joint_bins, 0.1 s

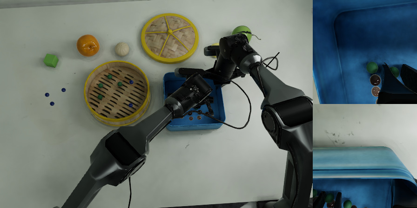R joints 13 131 -101 1 70 14, 423 -196 26, -8 0 -100, -2 -100 1, 3. L joints -49 143 -126 10 68 -44, 370 -86 16, 19 -1 -98, -15 -99 -2, 22. Camera 56 34 855, 35 -1 -94, -7 -100 -1

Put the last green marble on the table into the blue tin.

128 128 128 128 128 128 0 128 127 129 128 128 127 54
